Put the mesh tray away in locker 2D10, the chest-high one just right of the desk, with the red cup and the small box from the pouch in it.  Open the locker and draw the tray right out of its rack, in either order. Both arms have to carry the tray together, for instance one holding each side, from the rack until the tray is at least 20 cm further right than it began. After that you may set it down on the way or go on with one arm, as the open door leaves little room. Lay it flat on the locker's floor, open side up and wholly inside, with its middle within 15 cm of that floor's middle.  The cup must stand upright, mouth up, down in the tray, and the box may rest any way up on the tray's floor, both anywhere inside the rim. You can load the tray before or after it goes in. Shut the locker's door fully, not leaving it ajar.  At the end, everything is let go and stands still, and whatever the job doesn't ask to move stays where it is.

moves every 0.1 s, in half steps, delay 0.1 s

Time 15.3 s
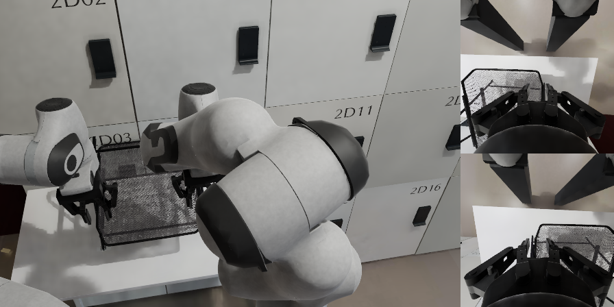C542 R479719445496600495403495477038e514601347 L418719432508600496403507478038e393599332

R501516502498506501500 L494516500
R502516500498506501500 L494516500
R502516500498506501500 L492516500
R502516500 L492516500
R502516500 L492516500
R502516500 L492516500
R500516500 L492516500
R500512500 L494516499
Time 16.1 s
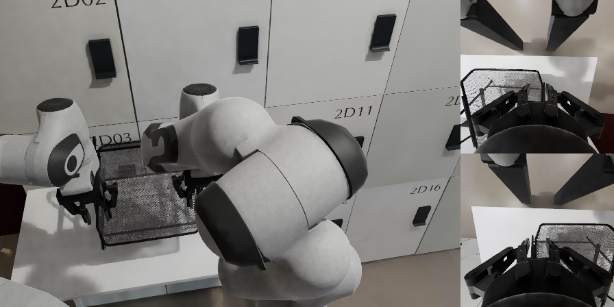C542 R479720445496600495402495479038e514601348 L417719432507600497402506479038e393599332

R498508500 L496514499
L498508500
hold
hold
hold
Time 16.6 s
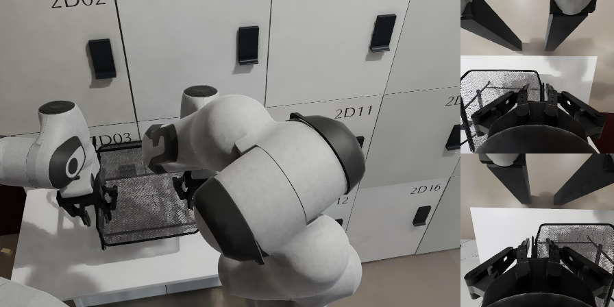C542 R479721445496600494402494480038e514601349 L417721432506600496402505480038e393599334

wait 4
R500514502 L500514500
R500528502 L500530500
R500540502 L500540500
R500544498 L498544500
R500542498 L498540500
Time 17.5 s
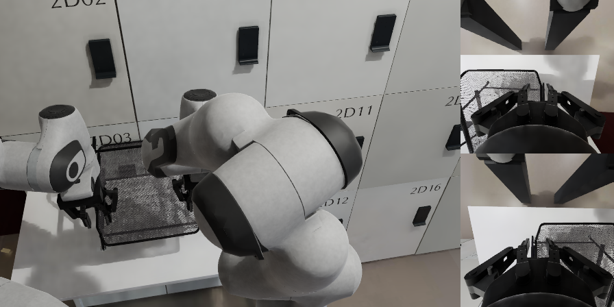C542 R479724445496600495402495480038e513600351 L417723433506600497402505481038e393598336

R499528498 L500528502
R498522500 L501522502
R500518500 L502518500
R500520500 L502518500
R502522500 L502520500
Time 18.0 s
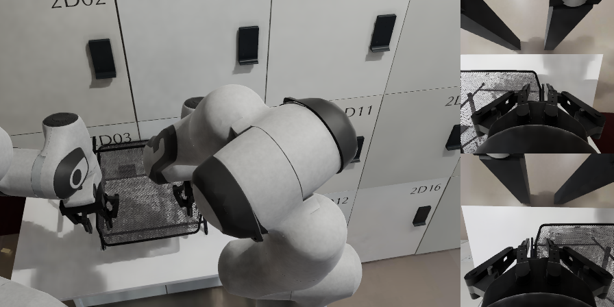C542 R479729445495600494402494480038e513599357 L416729433505600496402504481038e395597341

R502524499 L502522500
R502518499 L502518499
R502512499 L502512499
R502506499 L504506499
R502504499 L504504499
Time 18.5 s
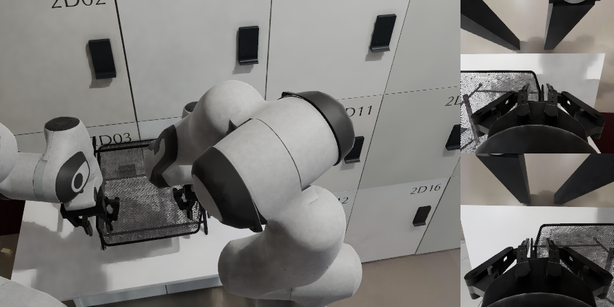C542 R479732445495600494402494480038e513598360 L416732433505600496402504481038e396597344

R502502499500498498462 L504502499499498496462
R502502499500498498462 L504502499499498496462
R502502499500500498463 L504502499499498496462
R502502499500500498477 L506502500499498498477
R506502500500498498482 L505502497499498498482
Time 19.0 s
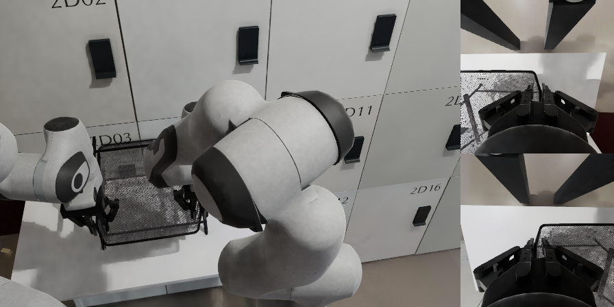C542 R478732445495600494402494481018e513598360 L416732433505600497402505482018e396597344

R506502500500498498482 L505502497499498498482
R506502500500498498482 L505502497499498498482
R506502500 L505502497
R506502500 L505502497
R506502500 L505502497
R506502500 L505502497
R506502500 L503502497
R506502500 L503502497
R506502500 L503502497
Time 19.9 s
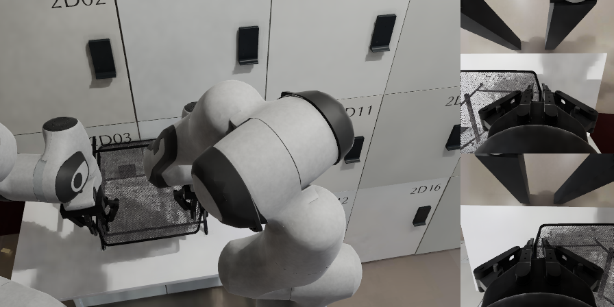C542 R478732445495600494402494481018e513598360 L416732433506600496402505481018e396597344

R506502500 L503502497
R504502499 L503502497
R504502499 L502502499
R504502499
R504502499
R502500499 L502500499
R500498500 L500498500
R501498494499498498490 L501498496498500501490
R502498490 L502498490496500501490
R504498476493498496490 L504498476492500500490
R507498463489498495490 L507498463488500499490
R510498443483498494490 L512498443482500498490
R515498425477496494490 L514498427476502496490
R516498411473496493490 L516498413474504497490
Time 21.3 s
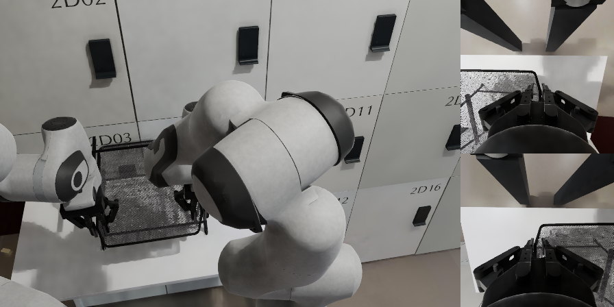C542 R479732444495600492402494481018e513599360 L416732432508600494402506480018e395597344

R500500500500500500490 L500500500500500500490
R500500500500500500490 L500500500500500500490
R498500510 L498500510
R497498505 L497496505
R497498505 L497496505
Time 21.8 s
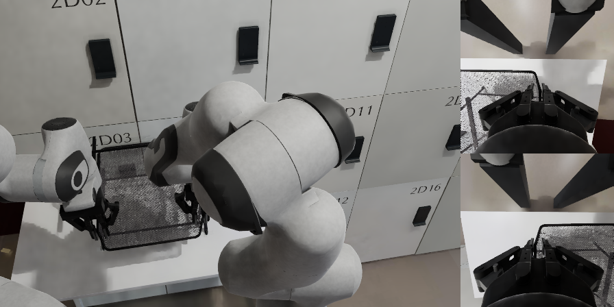C542 R479732442496599489402494481018e513599359 L417732430509599492402507480018e395597343

R497498505 L497496505
R497496505 L497494505
R498496500 L498494501
R499496496498500500490 L499494496498500500490
R503496480494500499490 L501494482494500500490
R505496466490498498490 L505494466490500499490
R510496445484498496490 L509496447484500498490
R512496427479498495490 L512496427478502497490
R516498411475498494490 L516496413474502496490
R519500402473496493490 L516498405474504497490
R519498400475496494490 L516498403474504497490
R518500395475496494490 L517498401474504497490
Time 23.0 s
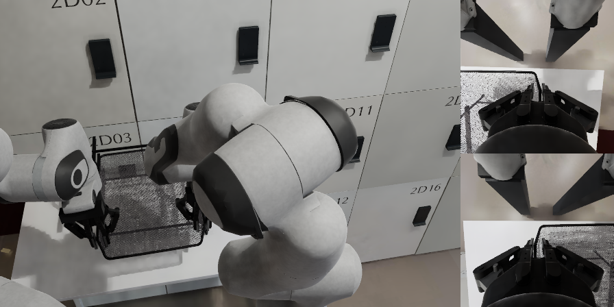C542 R481732436498598480402494481018e513599358 L419732423511598482403507478018e394597341

R500500500500500500490 L500500500500500500490
R500500500500500500490 L500500500500500500490
R497500512 L497500512
R499498506 L496498507
R499498506 L496498507
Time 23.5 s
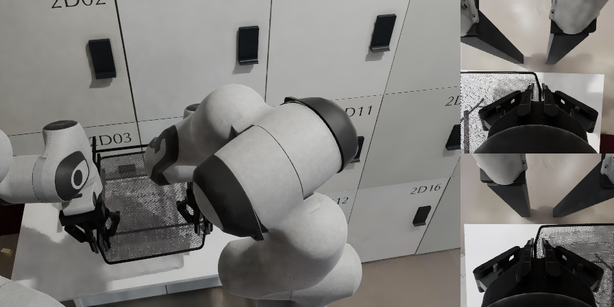C542 R481732433498597478402494481018e513599357 L420732420511597480403507478018e394598341

R499496506 L496496507
R499496506 L496494507
R500496502 L497494503
R499496498500500500490 L498494500500500500490
R502496486496500499490 L502496486496500499490
R505496472492500498490 L503496474492500498490
R507496454488500497490 L507496456488502499490
R512496437483498496490 L509496438484502498490
R516496420479498495490 L514496421478502497490
R516496411477498494490 L516496413478504497490
R518496405477498494490 L515496407478504497490
R518498404477498494490 L516498405478506497490
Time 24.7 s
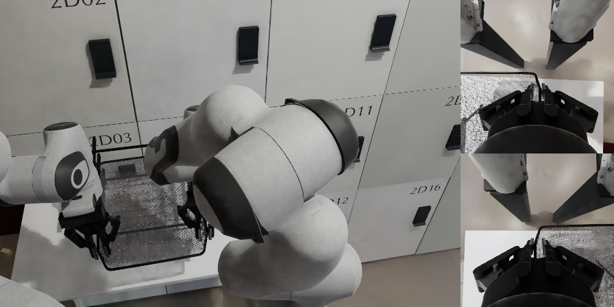C542 R483732428500595470402494481019e513599356 L421732414513595473403507478018e394598339

R519498402479498495490 L516498403478506498490
R518496404479498495490 L516498405478506498490
R514496421484498496490 L511496424484504500490
R512494429486498497490 L509496430485504500490
R510492435488498497490 L508494436486504498490
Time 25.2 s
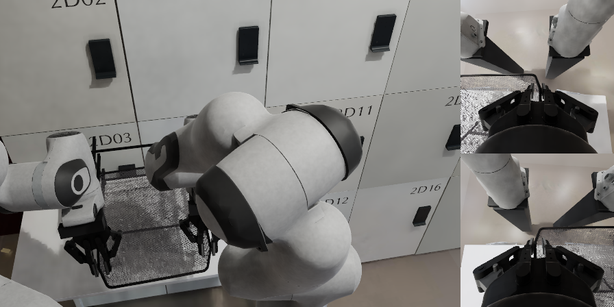C542 R485733417503591460402495481019e514599354 L423732403514592462402506479018e392598337

R510492436488500499490 L508492438485504500490
R508490444490500499490 L505492448490504499490
R507490448492500500490e502512451 L504492452492504500490
R506490452492500498490e502514453 L503490455492504500490
R506488454492498498490 L503490455492502500490
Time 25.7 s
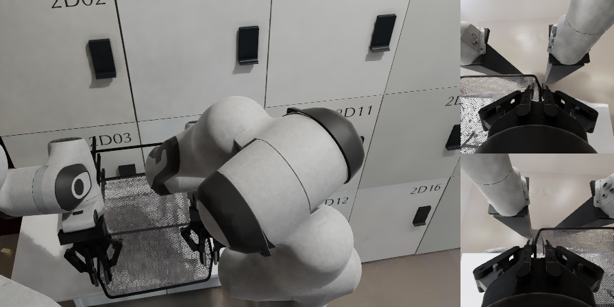C542 R486733411504589455402495481019e514600352 L425733397515589457402506479018e392598336

R505488456494498499490 L503490457492502500490
R505488458494498499490 L502490459494504500490
R506488460 L502490461494504500490
R505488466 L502490468496504501490
R504488470 L501490471
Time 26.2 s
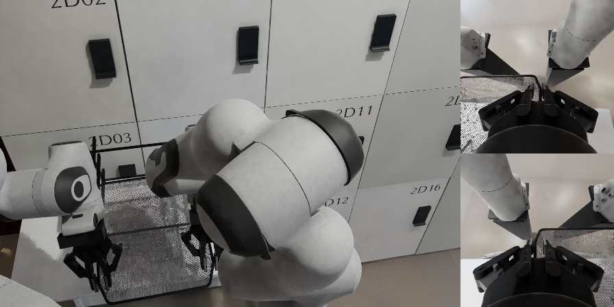C542 R487733407505587451402495481019e514600351 L425733394515588454402506479018e391599335

R503488474 L500490475
R502488476 L500490477
R502488476 L500490477
R502488478 L500490477
R502488478 L500490477
R502488478 L500490477
R502488478 L499490479
R501488482 L498490483
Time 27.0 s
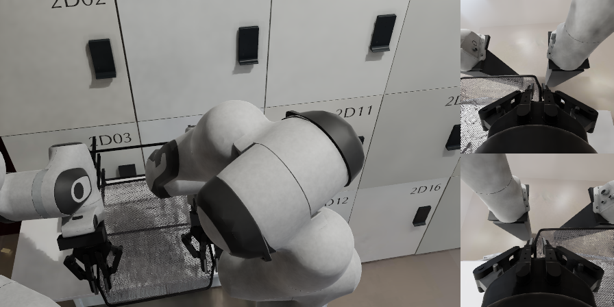C542 R487733406505587450402495481019e514600351 L425732392515587453402506480018e391599334

R500490485 L497492489
R499490487 L496494493
R499492489 L495496495
R498492491 L495496497
R498492491 L495496497
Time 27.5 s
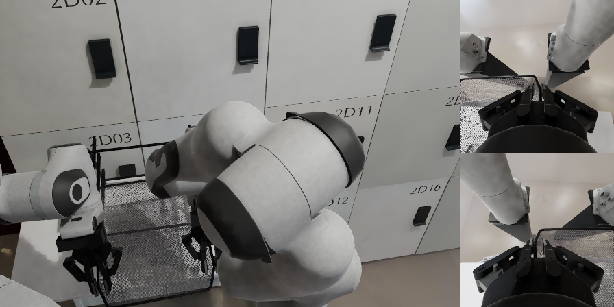C542 R488733405505586449402495481019e514600350 L426732391516587453402507481018e390599332

R498492491504498501517 L495496497497500503518
R498492491504498501517 L495496497497500503518
R498492491504498501517 L495496497497500503518
R498492491504500501511 L496498501499498504511
R498492493 L497500514503496503500
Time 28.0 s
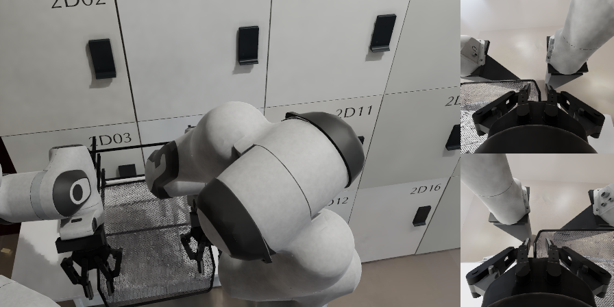C542 R488733404506586449402495480035e514600350 L426731388515586451402506481036e390599332

R498492493 L496500516505498503500
R498492493 L496500516505498503500
R498492493 L496500516505498503500
R498492493 L496500516
R496492493 L496500516
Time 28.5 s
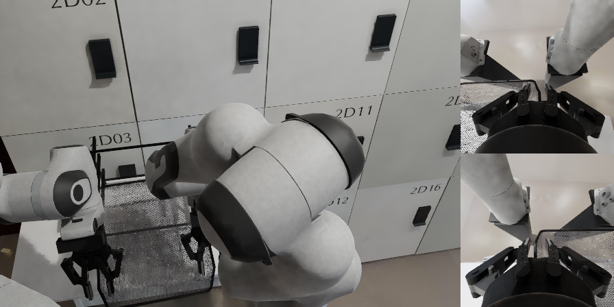C542 R488733404506586450402495481036e514600349 L426731388514586451402505481036e390599332

R498492493 L496500516
R497494505 L493500527
R493496519 L492500539
R486498546 L486502564
R481498576498498501500 L480502588
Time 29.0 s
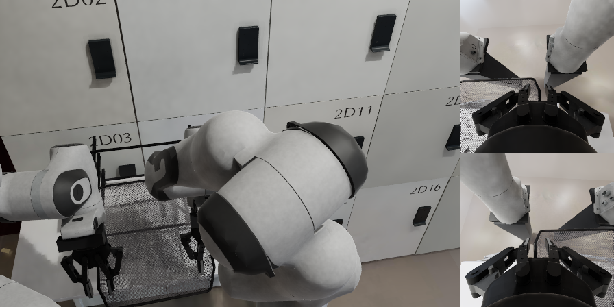C542 R488732404506587452402495481036e515601346 L425731390514587452402505481036e390600331

R480500578 L478506585
R477504589492498500500 L473514596496498501500
R474510594489498501500 L469520599494500500500
R472514592487498501500 L467524597492502500500
R472516588487500501500 L468526593492502500500
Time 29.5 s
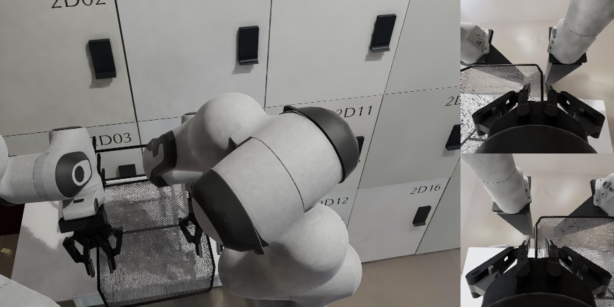C542 R486730417506590456402496479036e513600354 L424729403515588456403506478036e392598339

R474518578487500501500 L470526585492502498500
R478518569488500499500 L473524574494502499500
R482518562490500499500 L475522564494502499500
R486516554490500499500 L480520553495502497500
R490516549492500500500 L482520545495502497500
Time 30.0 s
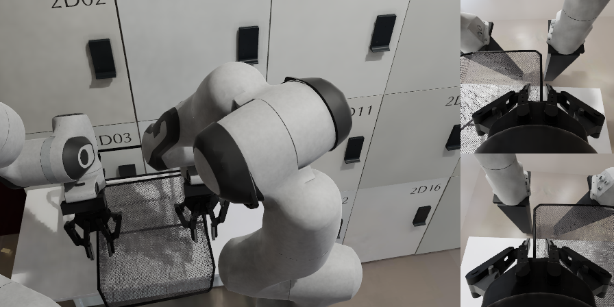C542 R482730427506589454402495478036e513598369 L421730414514588455402504478036e397597351

R493516544492502498500 L484518539495502497500
R494516542494502499500 L484518537493502496500
R495516542494502499500 L484518537493502496500
R495516542494500499500 L484518537493502494500
R496516538492500500500 L486518531493502494500
